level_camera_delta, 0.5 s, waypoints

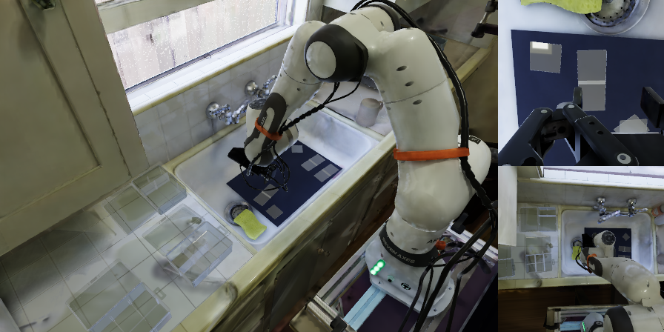R 41 910 805, 3 100 2, -74 1 67, 61. Camera 868, 0 73 69, 100 0 0

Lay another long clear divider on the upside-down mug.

R521558519501498503501
